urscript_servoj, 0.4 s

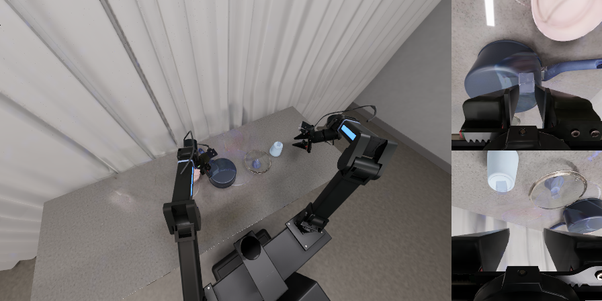R joints -54 115 86 -60 -43 -87, 318 -487 226, 55 39 -74, -55 83 4, 44. L joints -24 151 135 -62 17 61, 477 -22 133, 3 -35 -93, 100 6 1, 21. Camera 127 69 884, 44 -27 -85, -52 -85 0
servoj([-0.9422, 2.0091, 1.5081, -1.0545, -0.7550, -1.5101]) # right
rq_move(122) # right
servoj([-0.4212, 2.6316, 2.3486, -1.0840, 0.3001, 1.0596]) # left
rq_move(192) # left

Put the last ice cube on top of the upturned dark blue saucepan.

rq_move(119) # right
servoj([-0.5850, 2.5756, 2.2071, -0.9314, 0.3002, 0.8728]) # left
rq_move(224) # left
